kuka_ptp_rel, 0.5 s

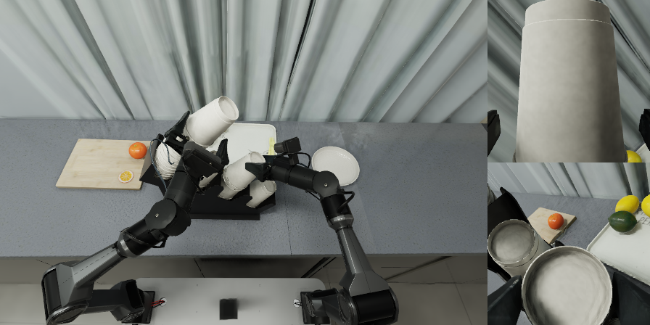R joints 10 79 -75 62 47 -40, 332 -77 272, 53 77 -36, 64 -64 -43, 63. L joints -61 78 -88 85 43 -34, 316 54 426, 97 -23 11, -10 -73 -68, 104. Camera -82 -27 883, 56 -2 -83, 1 -100 3

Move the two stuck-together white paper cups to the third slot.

R: PTP_REL {A1 5.39, A2 0.61, A3 6.99, A4 5.98, A5 -8.07, A6 -7.26}
R: GRIP(52.6)
L: PTP_REL {A1 1.61, A2 1.29, A3 -1.31, A4 -1.21, A5 -1.30, A6 0.62}
L: GRIP(105.2)
